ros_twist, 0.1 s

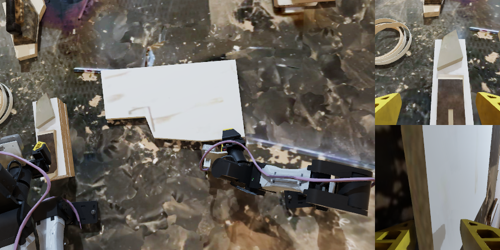R 211 -129 33, 81 16 -57, 58 -2 82, 39. L 188 443 210, 78 16 -60, 17 -98 -5, 70. Camera 51 10 1073, 20 -1 -98, -7 -100 0

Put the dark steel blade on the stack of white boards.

right_twist: {linear: {x: -0.084, y: 0.009, z: 0.023}, angular: {x: 0.17, y: 0.04, z: 0.21}}
right_gripper: {position: 0.040}
left_twist: {linear: {x: 0.000, y: 0.000, z: 0.000}, angular: {x: 0.00, y: 0.00, z: 0.00}}
left_gripper: {position: 0.070}
